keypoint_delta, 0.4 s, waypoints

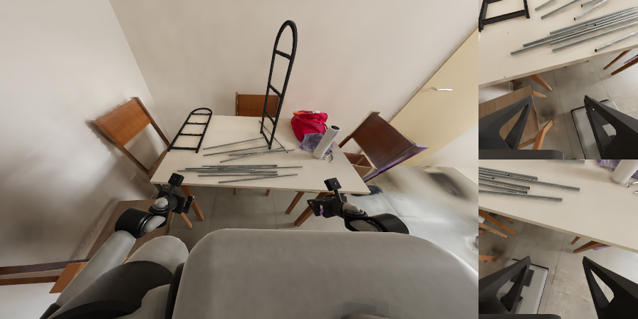R 361 547 281, -14 72 68, 97 -2 23, 89. L -236 542 295, 16 71 69, 96 7 -29, 89. Base. Camera 597, 1 72 69, 100 -2 0

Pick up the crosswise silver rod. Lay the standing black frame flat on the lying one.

R505482522475481495446435554 L495487518529479494564434549 B500500500
